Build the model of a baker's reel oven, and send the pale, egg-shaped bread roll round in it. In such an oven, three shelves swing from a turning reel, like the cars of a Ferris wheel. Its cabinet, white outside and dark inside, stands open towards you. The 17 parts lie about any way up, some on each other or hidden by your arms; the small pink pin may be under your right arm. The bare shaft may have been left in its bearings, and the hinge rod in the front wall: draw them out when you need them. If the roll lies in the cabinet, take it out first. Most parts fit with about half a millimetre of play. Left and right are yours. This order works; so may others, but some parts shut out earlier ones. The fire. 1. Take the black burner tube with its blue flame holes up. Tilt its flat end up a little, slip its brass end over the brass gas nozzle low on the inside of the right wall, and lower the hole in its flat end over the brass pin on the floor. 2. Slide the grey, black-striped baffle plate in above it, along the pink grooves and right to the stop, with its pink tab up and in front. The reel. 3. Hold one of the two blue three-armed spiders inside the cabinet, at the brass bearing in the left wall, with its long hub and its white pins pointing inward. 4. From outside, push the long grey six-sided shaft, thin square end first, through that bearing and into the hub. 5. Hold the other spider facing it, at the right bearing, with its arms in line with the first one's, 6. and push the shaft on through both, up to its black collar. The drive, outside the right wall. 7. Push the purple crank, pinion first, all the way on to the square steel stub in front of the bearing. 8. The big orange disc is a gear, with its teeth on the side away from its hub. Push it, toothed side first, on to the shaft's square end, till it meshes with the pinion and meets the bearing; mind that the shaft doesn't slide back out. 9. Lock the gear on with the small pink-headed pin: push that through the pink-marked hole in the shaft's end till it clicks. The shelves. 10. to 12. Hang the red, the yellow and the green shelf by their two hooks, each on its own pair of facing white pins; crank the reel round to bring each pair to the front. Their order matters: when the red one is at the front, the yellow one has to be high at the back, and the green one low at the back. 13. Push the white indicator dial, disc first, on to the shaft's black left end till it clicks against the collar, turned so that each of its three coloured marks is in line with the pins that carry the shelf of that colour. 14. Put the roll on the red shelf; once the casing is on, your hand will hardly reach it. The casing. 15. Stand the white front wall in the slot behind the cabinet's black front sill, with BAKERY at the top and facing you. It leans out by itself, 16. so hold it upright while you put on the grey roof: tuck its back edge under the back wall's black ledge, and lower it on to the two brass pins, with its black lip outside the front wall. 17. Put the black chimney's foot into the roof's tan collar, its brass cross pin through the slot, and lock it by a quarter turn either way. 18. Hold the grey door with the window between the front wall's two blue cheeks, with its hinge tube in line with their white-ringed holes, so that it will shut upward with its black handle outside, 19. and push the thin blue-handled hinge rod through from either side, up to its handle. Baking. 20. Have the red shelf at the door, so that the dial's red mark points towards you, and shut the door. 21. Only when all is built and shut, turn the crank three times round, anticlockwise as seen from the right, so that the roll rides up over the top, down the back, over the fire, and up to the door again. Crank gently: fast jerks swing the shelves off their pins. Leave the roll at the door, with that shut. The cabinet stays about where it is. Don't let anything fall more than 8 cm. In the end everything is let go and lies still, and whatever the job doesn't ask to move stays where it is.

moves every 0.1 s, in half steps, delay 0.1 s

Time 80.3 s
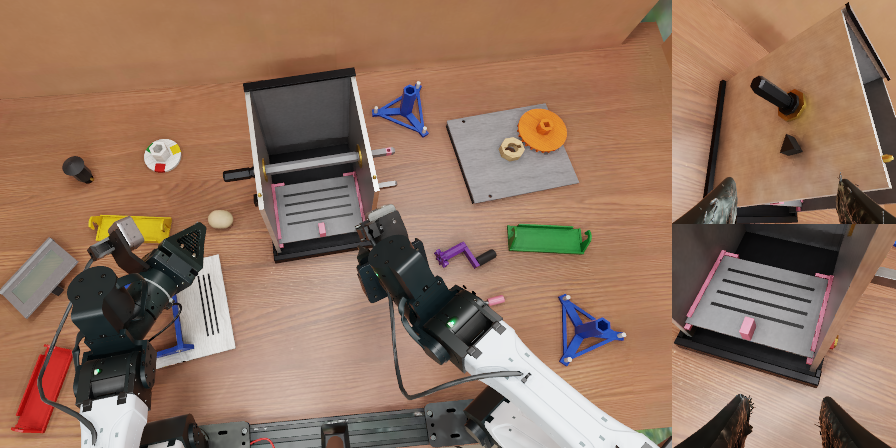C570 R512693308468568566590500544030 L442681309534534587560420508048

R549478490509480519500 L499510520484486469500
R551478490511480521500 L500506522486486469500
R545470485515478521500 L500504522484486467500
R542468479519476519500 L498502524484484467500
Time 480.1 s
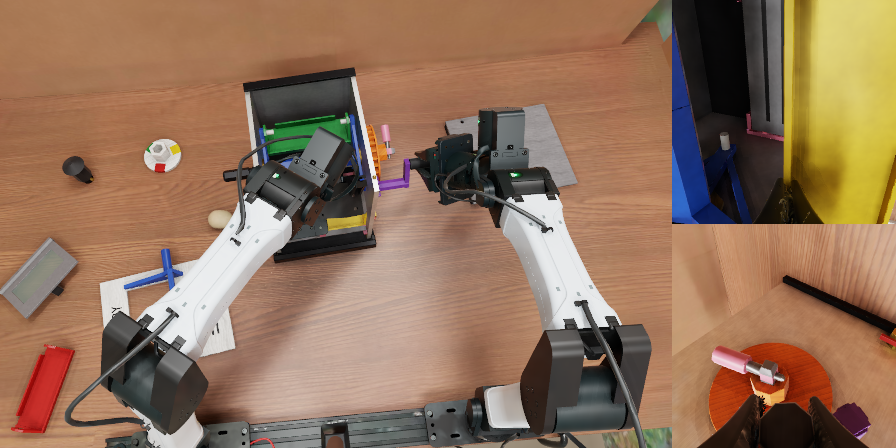C570 R531693345449570550512564424018 L484697325494593537516537409003

L496494522
L496492526
L494492526
L494492526
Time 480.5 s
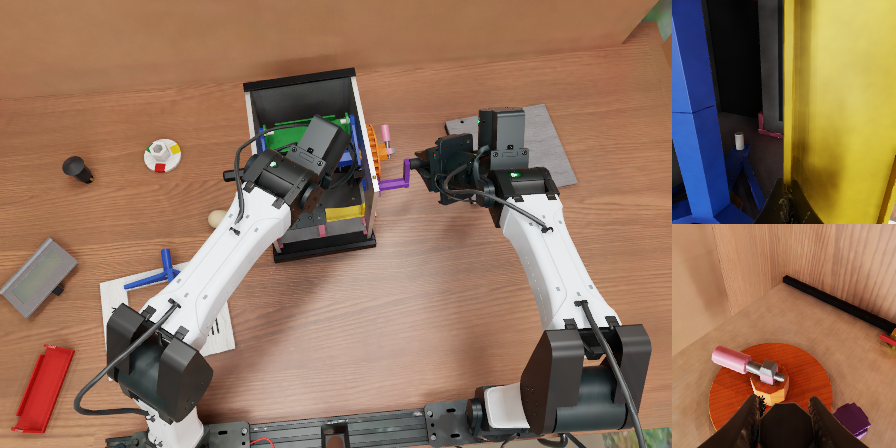C570 R531693345449570550512564424018 L483695329494593537516537409003

L496492526
L496494522
L499496518
L499498514
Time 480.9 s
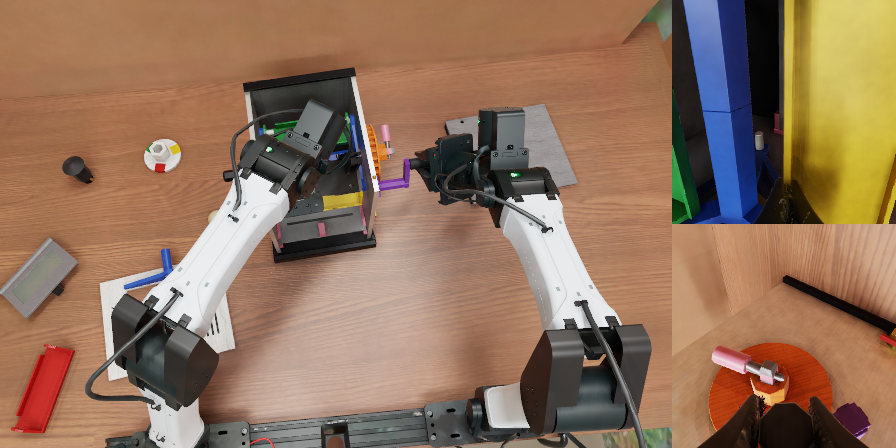C570 R531693345449570550512564424018 L482694333494593537516538409003

L499500514
L499506510
L499510510
L497510510
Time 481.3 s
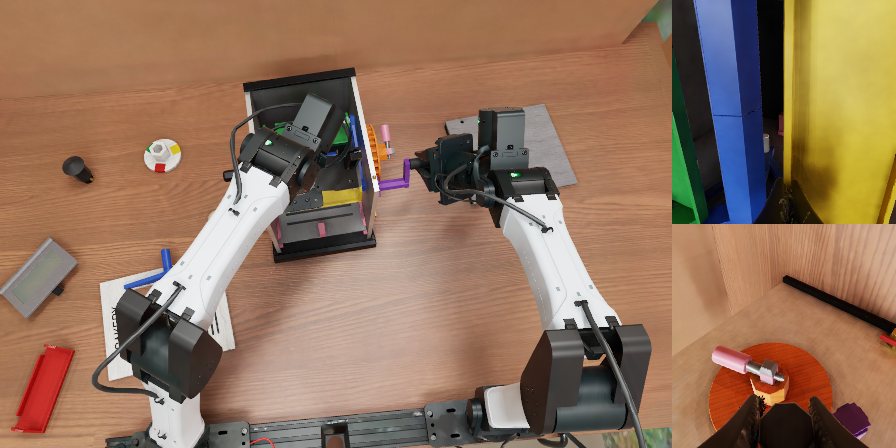C570 R531693345449570550512564424018 L482694335494593536516536408003

L499512510
L499514510
L499518510
L497520508
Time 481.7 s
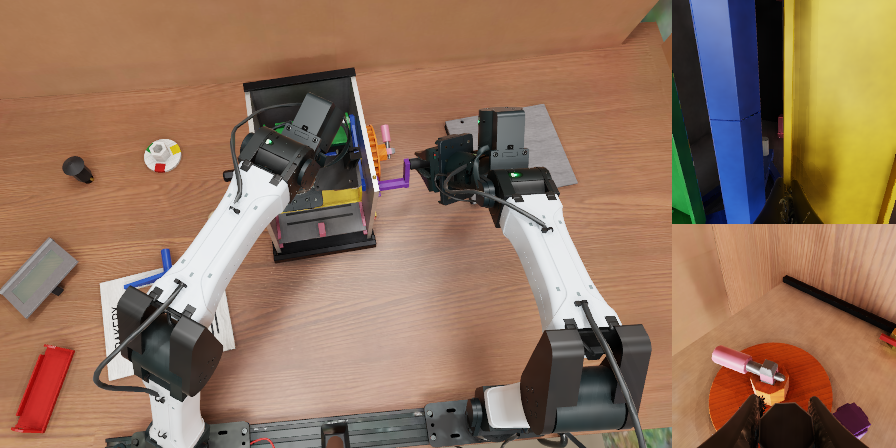C570 R531693345449570550512564424018 L482695335495593536516536408003

L498522506
L498522506
L498518506
L498516504
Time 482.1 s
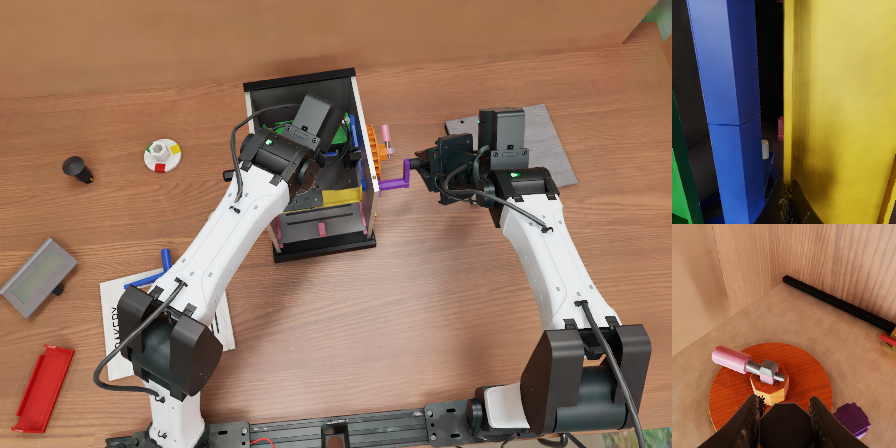C570 R531693345449570550512564424018 L482696335495593536516536408003

L498516504
L498516504
L498516504
R498496502 L498516504
L498512502
L498510502
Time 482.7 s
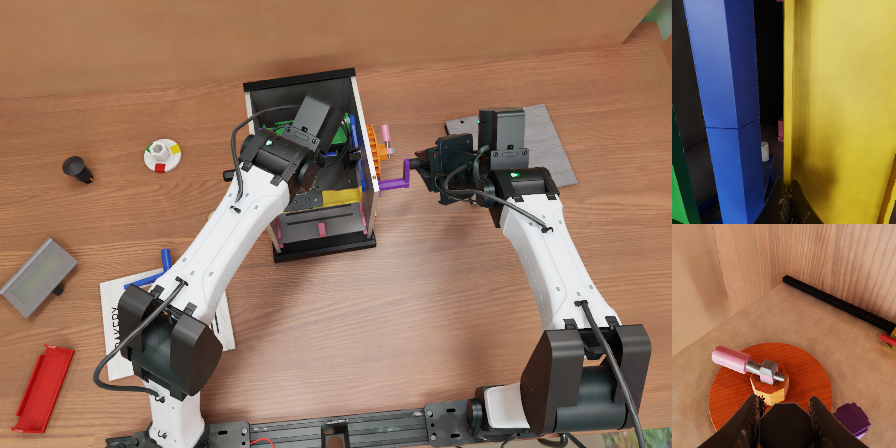C570 R531693345449570550512564424018 L482697336495593536516536408003

L498508502
L498506500
L498506500
L498506500
L498506500
L498506500
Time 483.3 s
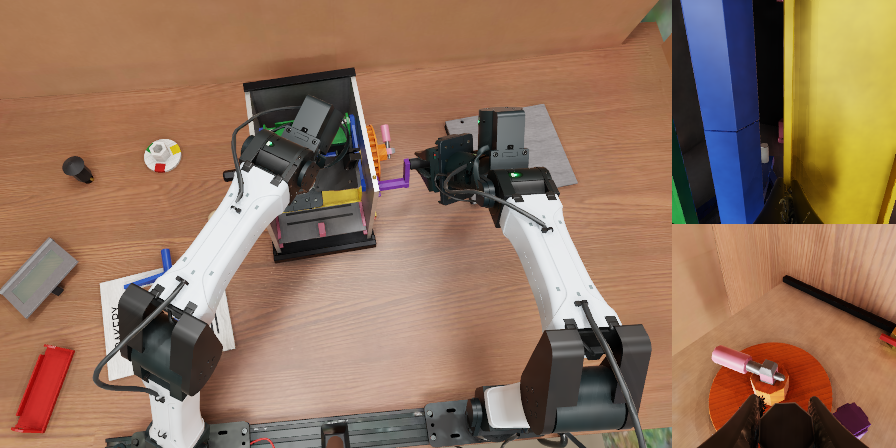C570 R531693345449570550512564424018 L482697336495593536516536408003

L498504500
hold
hold
hold
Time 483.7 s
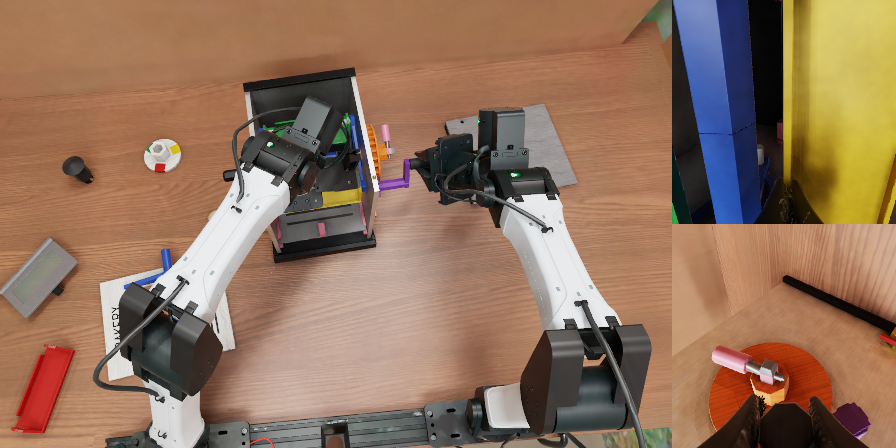C570 R531693345449570550512564424018 L482698336495593536516536408003

hold
L498500502500498500517
L498500502500498500517
L498502498498498502509
L498502494
L498502494
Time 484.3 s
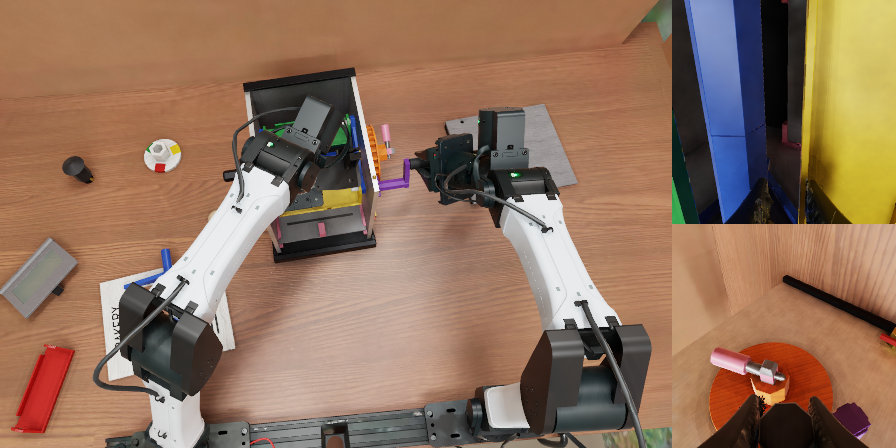C570 R531693345449570550512564424018 L482698337495593538516538409019

L498502494
L498502494
L498502494
L498502496
hold
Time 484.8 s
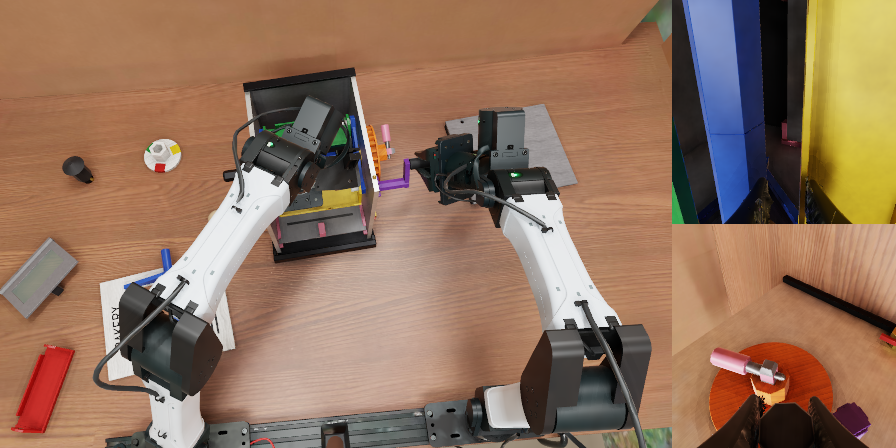C570 R531693345449570550512564424018 L482698337495593537516537409019

L502498498
L502494496
L503490492
L503488488
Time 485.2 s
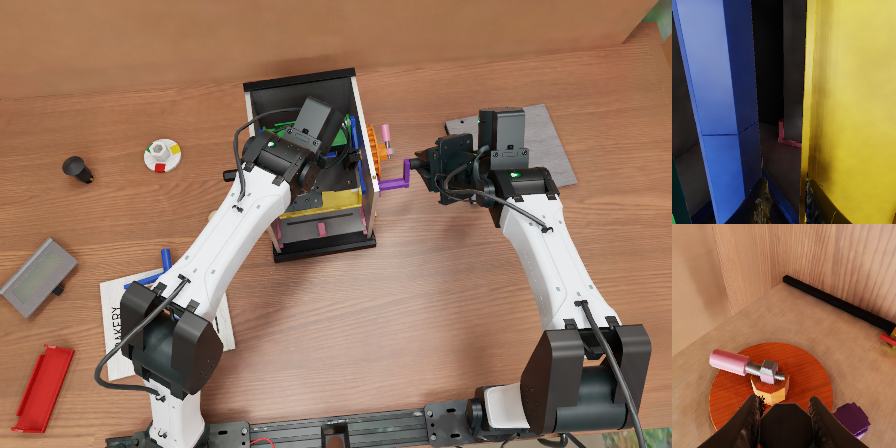C570 R531693345449570550512564424018 L482698336494593536516537408019

L503480484
L503472480
L506456474
L510440471504500494500
